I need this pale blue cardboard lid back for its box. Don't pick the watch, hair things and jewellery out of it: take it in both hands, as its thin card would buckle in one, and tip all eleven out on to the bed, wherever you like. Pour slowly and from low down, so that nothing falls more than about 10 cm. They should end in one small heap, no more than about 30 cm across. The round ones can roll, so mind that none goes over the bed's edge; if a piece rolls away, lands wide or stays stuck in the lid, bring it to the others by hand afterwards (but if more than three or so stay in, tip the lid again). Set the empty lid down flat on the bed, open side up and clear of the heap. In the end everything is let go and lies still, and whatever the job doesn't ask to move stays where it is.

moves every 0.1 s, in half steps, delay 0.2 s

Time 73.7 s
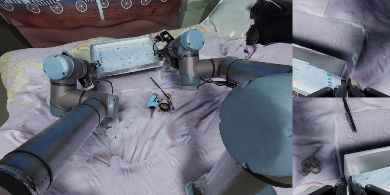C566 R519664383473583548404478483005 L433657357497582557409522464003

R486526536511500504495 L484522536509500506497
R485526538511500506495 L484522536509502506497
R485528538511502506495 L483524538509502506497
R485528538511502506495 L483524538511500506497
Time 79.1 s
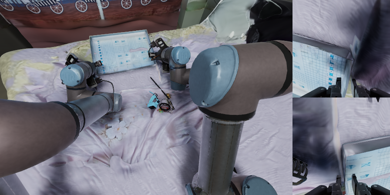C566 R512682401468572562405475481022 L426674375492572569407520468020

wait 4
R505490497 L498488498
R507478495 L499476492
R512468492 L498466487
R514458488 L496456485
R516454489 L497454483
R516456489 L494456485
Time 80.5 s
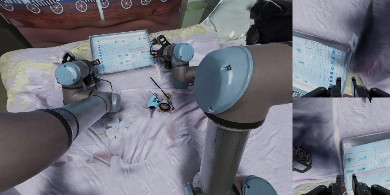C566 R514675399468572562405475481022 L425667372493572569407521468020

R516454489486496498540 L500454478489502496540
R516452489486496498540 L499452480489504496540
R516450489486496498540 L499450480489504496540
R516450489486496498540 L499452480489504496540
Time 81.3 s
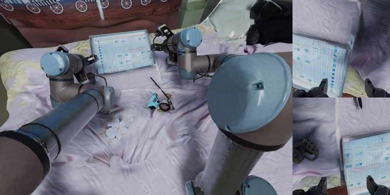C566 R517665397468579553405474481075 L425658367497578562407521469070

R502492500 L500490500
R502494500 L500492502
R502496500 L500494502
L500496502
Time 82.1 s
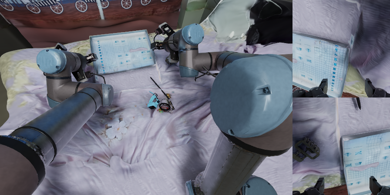C566 R518664396468579552405474481083 L425656367497579561407521469070

R513514508481520505500
R520520512469532505500
R531528511457546505500
R537530508446558505500
R544528502438568504500
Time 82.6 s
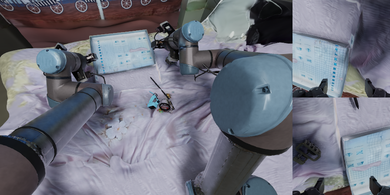C566 R519664397470581550405472487083 L425655367498579561407521469070

R548522494435574501500
R553514485434580497500
R555504475435580491500
R554494467439578488500
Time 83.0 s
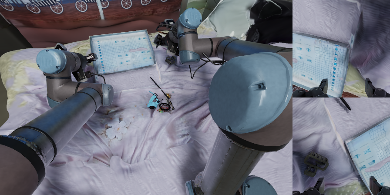C566 R525667398480592534407471522083 L425655367497579562407521469070

R551486462444572484500
R545482461452564484500
R539480464462554483500
R527484470472540487500
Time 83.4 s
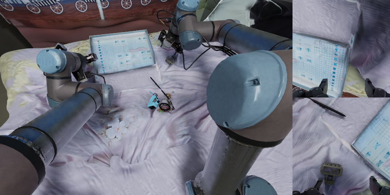C566 R531667396491598516417483554083 L425656367497579562407521469070

R518490479481526491500
R508496487489514494500
R503500492494506497500
hold
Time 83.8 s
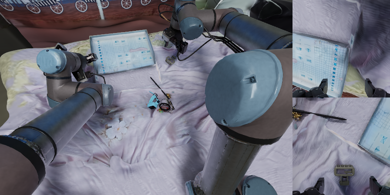C566 R536665391499600501431498572083 L425656367497579561407521469070

hold
hold
hold
hold
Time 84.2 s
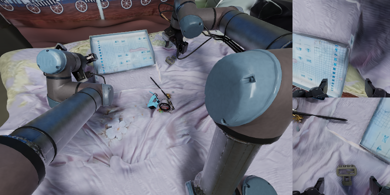C566 R536665391500600500433500574083 L425656367497579561407521469070

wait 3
R499512504500502500494
R499524504500504500494
R501534506500504500494
R501542506500506500490
R501538504
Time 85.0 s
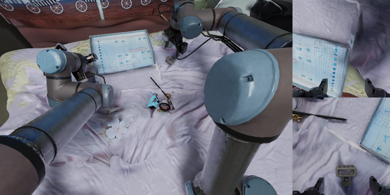C566 R536665391500600500432500574083 L425656367497579561407521469070

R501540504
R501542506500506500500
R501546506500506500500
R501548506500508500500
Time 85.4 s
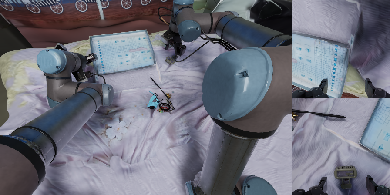C566 R536670392500600500434500575074 L425656367497579561407521469070

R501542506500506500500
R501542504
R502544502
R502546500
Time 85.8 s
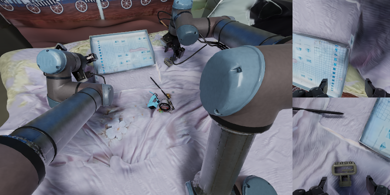C566 R536676393500600500436500577073 L425656367497579561407521469070

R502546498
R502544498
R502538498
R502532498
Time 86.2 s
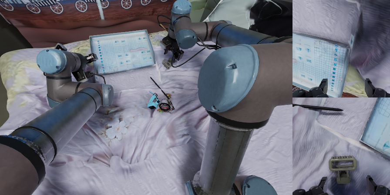C566 R536681393500600500436500577073 L425656367497579561407521469070

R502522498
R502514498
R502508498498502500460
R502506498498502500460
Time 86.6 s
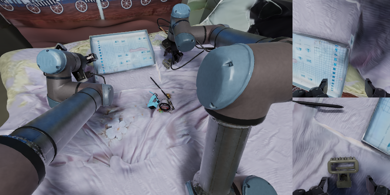C566 R536685393500600500436500577073 L425656367497579561407521469070

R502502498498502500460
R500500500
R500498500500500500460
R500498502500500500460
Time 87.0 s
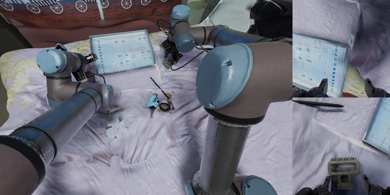C566 R536686393500600499437501577053 L425656367497579561407521469070

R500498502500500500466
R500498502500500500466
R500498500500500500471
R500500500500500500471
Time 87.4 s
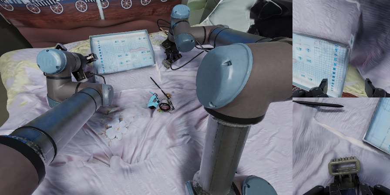C566 R536686393500600499437501578029 L425656367497579561407521469070

R500500500500500500471
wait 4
R500488500
R500476500
R500464500
R500454500
R500448500
R500448500
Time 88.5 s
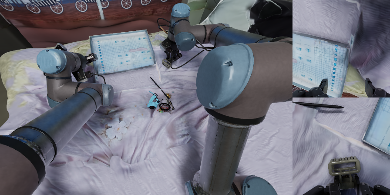C566 R536684393500600499437501578029 L425656367497579561407521469070

R500450500
R500450502
R500450502
R500448502
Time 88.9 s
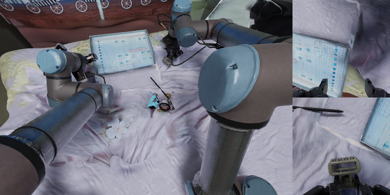C566 R536678393500600499437501578029 L425656367497579561407521469070

R500448500
R500446500
R500458500
R500470500
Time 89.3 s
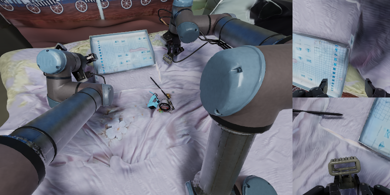C566 R536673393500600499437501578029 L425656367497579561407521469070

R500480500
R500488500
R500494502
hold
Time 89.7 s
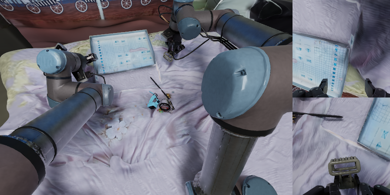C566 R536669393500600499437501578029 L425656367497579561407521469070

hold
hold
hold
hold
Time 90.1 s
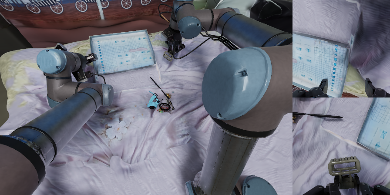C566 R536668393500600499437501578029 L425656367497579561407521469070

R501502492
R509500469500506500490
R519498436500512500490
R530496396500522500490
R541496355500530500490
R550502316500536500490
R553508286500540500490
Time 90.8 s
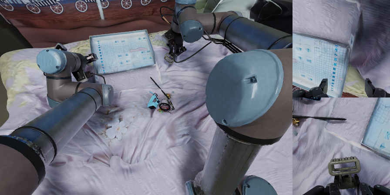C566 R537668389500600499439501579029 L425656367497579561407521469070

R553518264500544500490
R550526253500544500490
R546534256500544500490
R539538273500540500490
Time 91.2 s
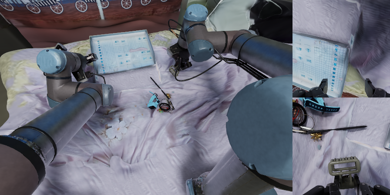C566 R544668363500600499454500589029 L425656367497579561407521469070

R531538305500534500490
R521532351500524500490
R515524403500516500490
R508514442500510500490
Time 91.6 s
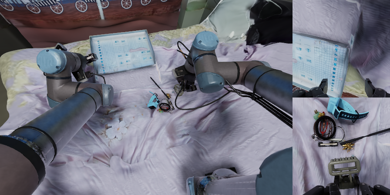C566 R549672336500600500470500595029 L425656367497579561407521469070

R505508470
R503504484
R501502492
R501502494
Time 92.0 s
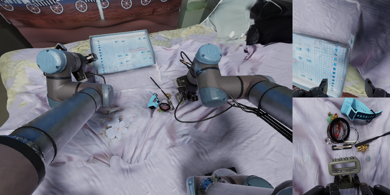C566 R550674327500600500475500597029 L425656367497579561407521469070

hold
hold
hold
R500512500
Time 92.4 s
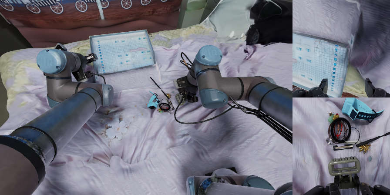C566 R550674326500600500475500597029 L425656367497579561407521469070

R500524502
R500536502
R500544502
R500548500
R500548500
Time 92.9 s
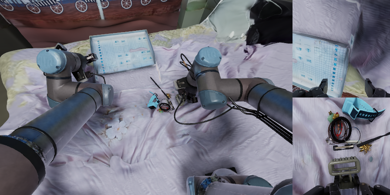C566 R550676326500600500475500597029 L425656367497579561407521469070

R500548500
R500540500
R500534500
R500524500
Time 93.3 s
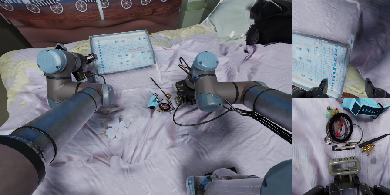C566 R550682326500600500475500597029 L425656367497579561407521469070

R500514500
R500508500500498500523
R500504500500498500523
R500504500500498500523
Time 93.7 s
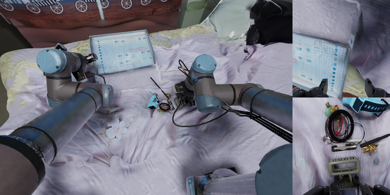C566 R550685326500600500475500597029 L425656367497579561407521469070

R500502500500500500523
R500502500500500500517
hold
hold
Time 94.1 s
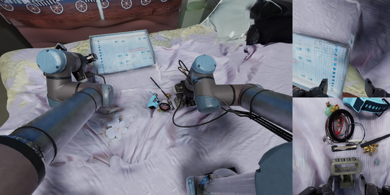C566 R550685326500600500475500597051 L425656367497579561407521469070

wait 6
R500488500
R500476500
R500464500
R499454504
R499450504
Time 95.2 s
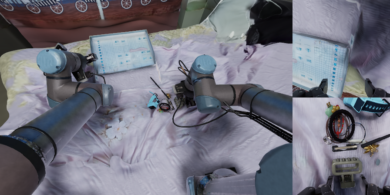C566 R550685326500600500475500597052 L425656367497579561407521469070

R499448504
R500452502
R502452500500500500518
R506452501500500500518
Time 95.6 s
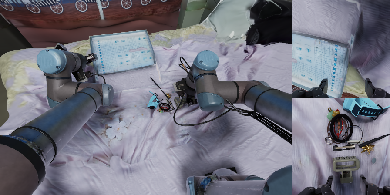C566 R550679326500600500475500597052 L425656367497579561407521469070

R508452499500500500518
R512450500500500500518
R512450500
R512450500
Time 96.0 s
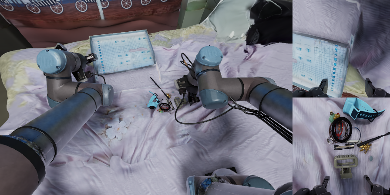C566 R551674326500600499475501597067 L425656367497579561407521469070

R514450500
R512452500
R514452500500500500510
R516452501500500500510
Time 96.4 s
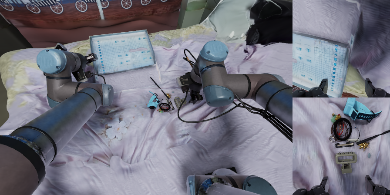C566 R552669326500600499475501597070 L425656367497579561407521469070

R518452499500500500510
R520452499502498500510
R520452499
R522452502
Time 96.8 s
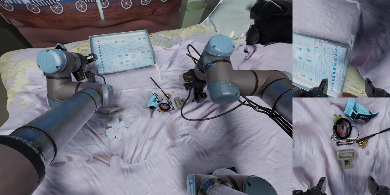C566 R554664326500600499475501597078 L425656367497579561407521469070

R520452501
R518458501
R512470500
R508480501
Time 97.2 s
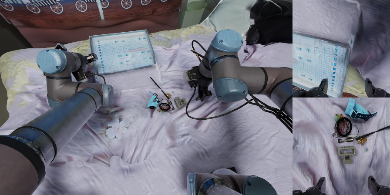C566 R557658325500600500475500597080 L425656367497579561407521469070

R504488501
R502492502
R500494502
R500496502
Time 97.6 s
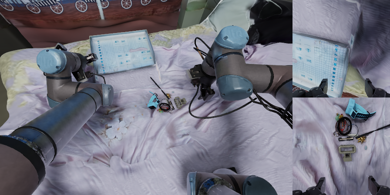C566 R558655325500600500475500597080 L425656367497579561407521469070

hold
hold
hold
hold
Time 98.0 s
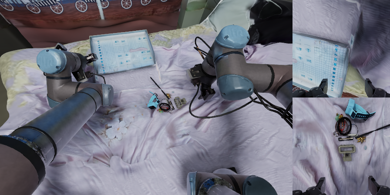C566 R558654326500600500475500597080 L425656367497579561407521469070

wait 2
R497500506
R492500523502492502500
R484500548505482505500
R472500580511468508500
R460502613516456511500
R449502645520442514500
R436506672526430515500
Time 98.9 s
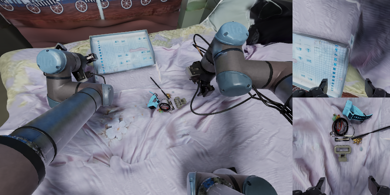C566 R556654331498600502468497595080 L425656367497579561407521469070

R424512694532420514500
R413518710536412514500
R405526721540406513500
R396534726545402510500
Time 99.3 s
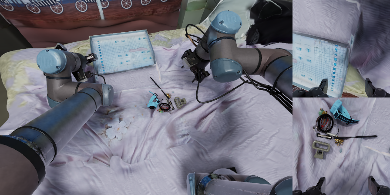C566 R549654350490599511445486582080 L425656367497579561407521469070

R391542723549400508500
R388550716552400507500
R386556704554402503500
R388560690555406501500
